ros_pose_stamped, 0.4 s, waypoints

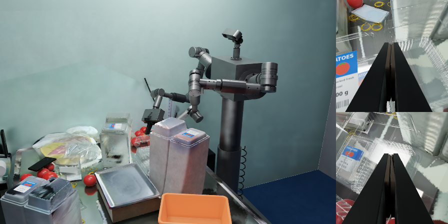R 486 -132 166, 49 49 -72, 46 -85 -27, 0. L 480 -15 162, 77 -12 -63, -21 -98 -7, 0. Camera 976 1617 969, -32 -88 -34, -94 34 0
right_pose: {position: {x: 0.4857, y: -0.1318, z: 0.1656}, orientation: {x: -0.910, y: -0.181, z: -0.310, w: 0.207}}
right_gripper: {position: 0.0000}
left_pose: {position: {x: 0.4798, y: -0.0151, z: 0.1622}, orientation: {x: 0.895, y: -0.110, z: 0.431, w: 0.016}}
left_gripper: {position: 0.0000}

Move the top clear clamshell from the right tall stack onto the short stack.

right_pose: {position: {x: 0.4844, y: -0.1305, z: 0.1459}, orientation: {x: -0.910, y: -0.182, z: -0.308, w: 0.210}}
left_pose: {position: {x: 0.4774, y: -0.0164, z: 0.1416}, orientation: {x: 0.896, y: -0.111, z: 0.430, w: 0.016}}
